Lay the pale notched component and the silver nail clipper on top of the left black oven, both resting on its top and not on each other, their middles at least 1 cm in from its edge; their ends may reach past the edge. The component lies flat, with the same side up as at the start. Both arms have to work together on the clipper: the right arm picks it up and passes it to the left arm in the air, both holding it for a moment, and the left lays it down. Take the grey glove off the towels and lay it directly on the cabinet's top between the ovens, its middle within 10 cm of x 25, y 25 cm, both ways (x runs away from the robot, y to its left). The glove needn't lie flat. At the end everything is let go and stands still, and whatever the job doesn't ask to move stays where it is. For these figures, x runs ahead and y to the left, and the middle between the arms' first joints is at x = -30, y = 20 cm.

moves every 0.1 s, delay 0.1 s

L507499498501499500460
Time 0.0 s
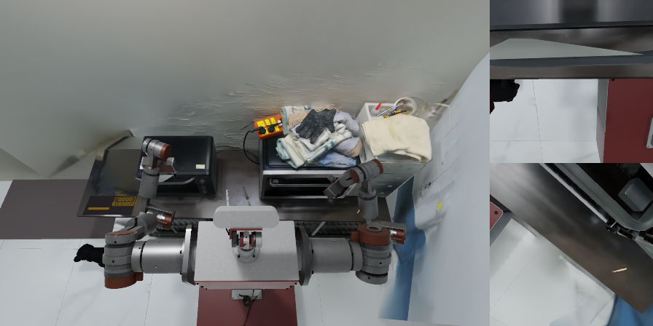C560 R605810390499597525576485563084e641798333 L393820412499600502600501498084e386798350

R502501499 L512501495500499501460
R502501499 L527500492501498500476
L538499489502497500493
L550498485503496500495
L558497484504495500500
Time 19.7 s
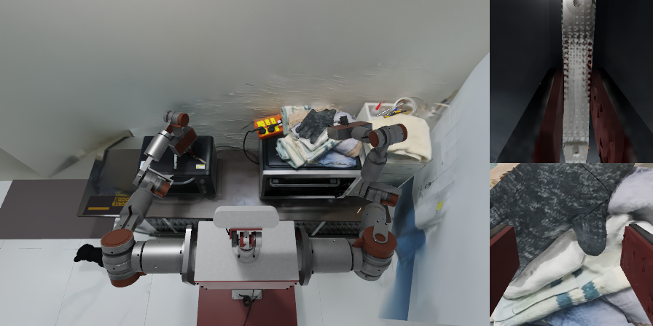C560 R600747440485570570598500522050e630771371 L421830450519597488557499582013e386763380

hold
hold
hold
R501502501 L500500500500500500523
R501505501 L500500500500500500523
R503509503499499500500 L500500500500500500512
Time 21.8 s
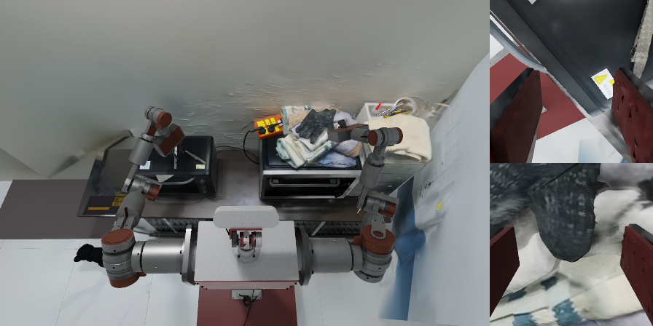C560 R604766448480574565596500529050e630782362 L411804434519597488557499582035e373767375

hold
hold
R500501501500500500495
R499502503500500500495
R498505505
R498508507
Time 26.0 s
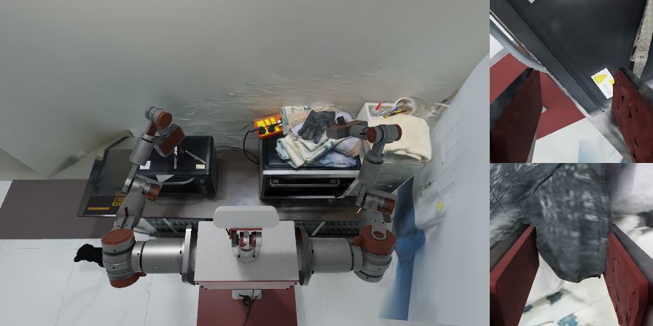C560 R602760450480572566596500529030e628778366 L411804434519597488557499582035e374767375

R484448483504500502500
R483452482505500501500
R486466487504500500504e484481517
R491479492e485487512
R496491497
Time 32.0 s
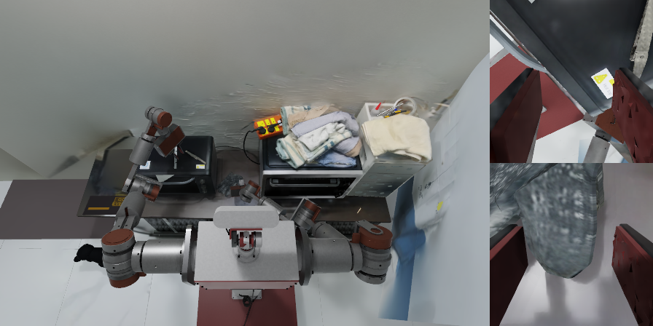C560 R490890430490580560599503513048e560799340 L411804434519597488557499582035e374767375

hold
hold
hold
R500496497
R501493495
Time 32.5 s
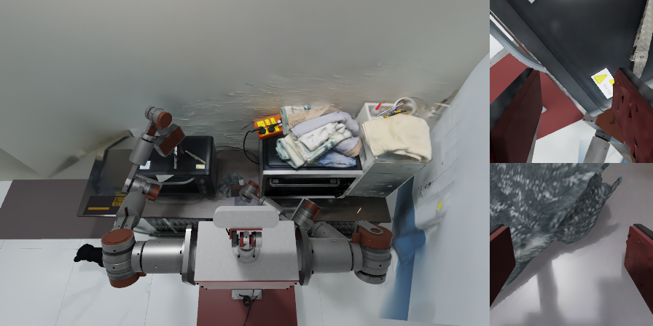C560 R490890430490579560599503513054e561800339 L411804434519597488557499582035e374767375

R502486489
R503479484
R505470477501498500500
R507463471502497500500
R508457466503497500500e527519474
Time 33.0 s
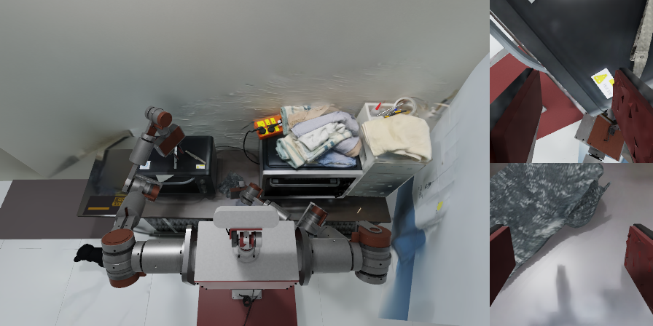C560 R490877421488579561599504515054e569806334 L411804434519597488557499582035e374767375

R506453464504496501500e524517473
R506457467503496501500
R506462470503496500500
R504473480503497500500
R503484487
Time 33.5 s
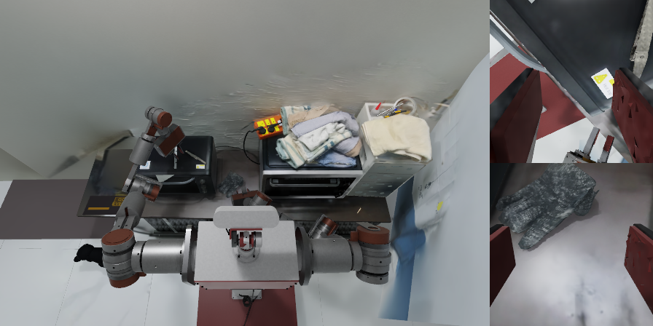C560 R493855405482574564597504523054e580812325 L411804434519597488557499582035e374767375

R502493494
R500498499
hold
hold
hold
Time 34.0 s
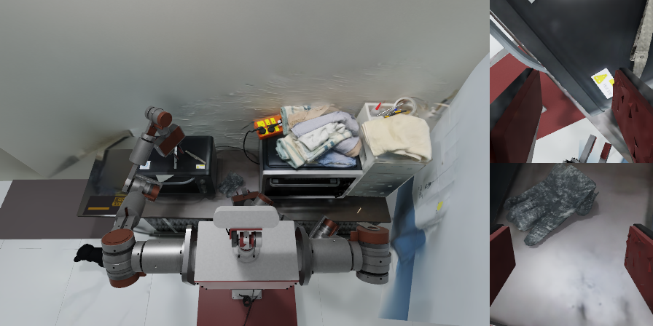C560 R493852402482574565597504523054e581813323 L411804434519597488557499582035e374767375

hold
hold
hold
hold
hold
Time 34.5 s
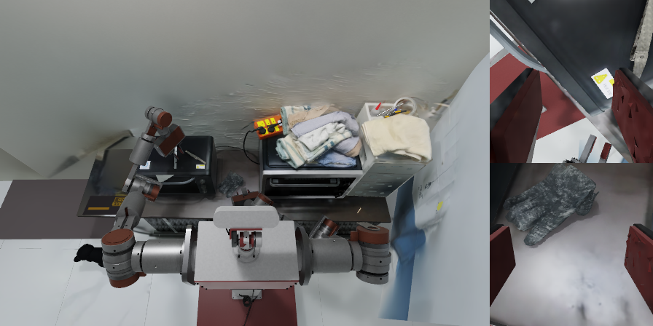C560 R493852402482574565597503523054e581813323 L411804434519597488557499582035e374767375

hold
hold
hold
hold
hold
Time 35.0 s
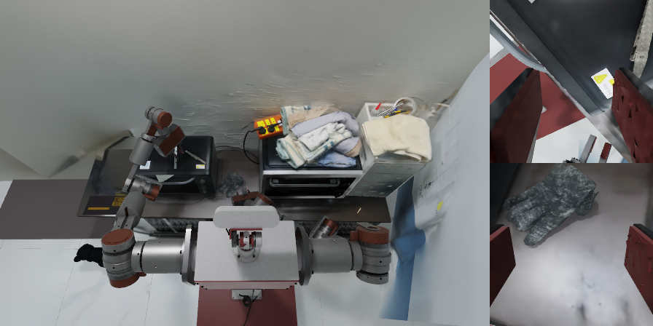C560 R493852402482574565597503523054e581813323 L411804434519597488557499582035e374767375

done
